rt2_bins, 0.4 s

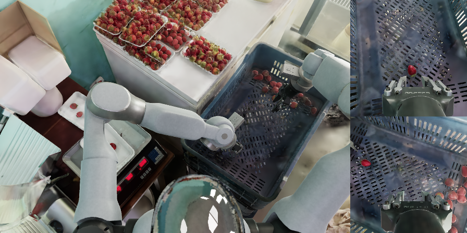R 526 -366 232, 4 20 -98, 96 -28 -2, 43. L 369 -202 184, 18 -36 -92, -73 -67 13, 38. Camera -30 22 1277, 44 2 -90, 0 -100 -2

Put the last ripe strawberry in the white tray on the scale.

0 128 128 128 128 128 128 144 135 120 114 127 127 126 160
